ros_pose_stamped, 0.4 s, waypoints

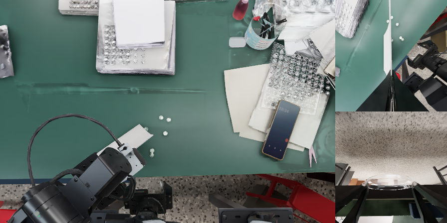R 103 59 -42, 53 1 -85, -2 100 0, 92. L 154 135 176, 32 -8 -94, -77 -60 -22, 1. Camera 144 2 797, 23 0 -97, -1 -100 0
right_pose: {position: {x: 0.1028, y: 0.0591, z: -0.0425}, orientation: {x: -0.011, y: 0.961, z: 0.004, w: 0.277}}
right_gripper: {position: 0.0921}
left_pose: {position: {x: 0.1541, y: 0.1350, z: 0.1762}, orientation: {x: -0.878, y: 0.448, z: -0.164, w: 0.039}}
left_gripper: {position: 0.0013}

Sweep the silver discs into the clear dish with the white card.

right_pose: {position: {x: 0.1028, y: 0.0583, z: -0.0428}, orientation: {x: -0.011, y: 0.961, z: 0.004, w: 0.277}}
right_gripper: {position: 0.0872}
left_pose: {position: {x: 0.1133, y: 0.1265, z: 0.1744}, orientation: {x: -0.837, y: 0.523, z: -0.158, w: 0.036}}
left_gripper: {position: 0.0000}
